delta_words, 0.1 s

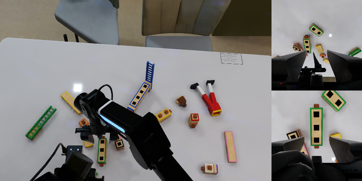R -124 950 327, 0 98 -19, -100 0 0, 59. L -172 841 178, 0 93 37, -100 0 1, 47. Camera 1023, 1 86 50, 100 -1 0

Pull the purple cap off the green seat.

R right 2 down 5 away 5 tipaway 1 open 1 L left 1 up 4 away 1 tipaway 1 open 2
